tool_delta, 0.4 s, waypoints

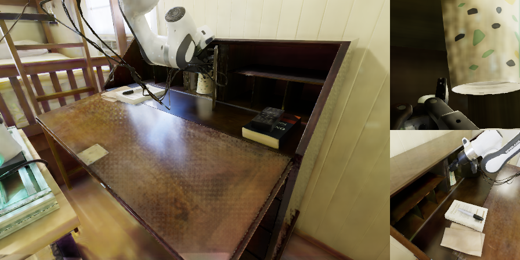R 49 161 936, 33 60 73, -91 0 42, 64. Camera 283, 0 47 88, 100 1 0

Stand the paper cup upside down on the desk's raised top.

R508501505500500500501
